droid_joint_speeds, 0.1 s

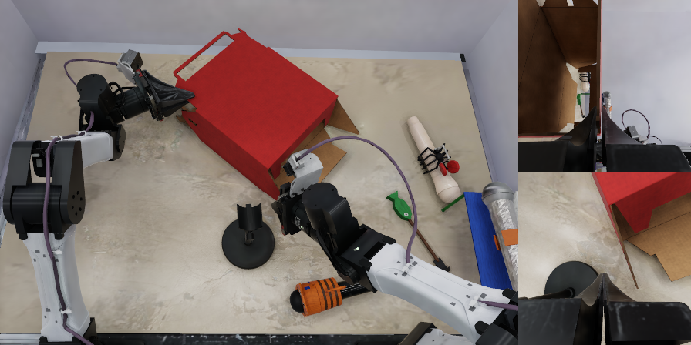R joints 40 80 36 13 3 17, 291 -48 89, 67 52 -53, 48 -85 -22, 0. L joints 0 137 82 54 61 -91, 531 147 128, 49 -87 -1, 1 0 100, 2. Camera 13 10 862, 41 -3 -91, 0 -100 3

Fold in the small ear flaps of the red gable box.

[-0.19, 0.55, 0.14, 0.53, -0.23, -0.12, 1.00, 0.00, 0.00, 0.00, 0.00, 0.00, 0.00, 1.00]
